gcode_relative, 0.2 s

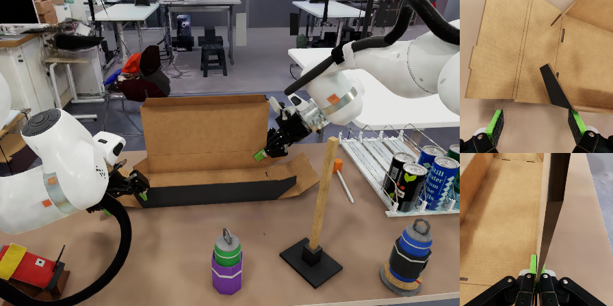R 684 -103 45, -3 78 -62, 100 7 3, 4. L 504 258 28, 42 -19 -89, 19 -94 29, 84. Camera -149 53 564, 85 -7 -52, -8 -100 0

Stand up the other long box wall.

T1 G91 G1 X0.0 Y0.0 Z0.0 A0.0 B0.0 C0.0 S0.0
T2 G91 G1 X-0.7 Y-0.3 Z-0.2 A0.0 B0.1 C0.0 S84.4
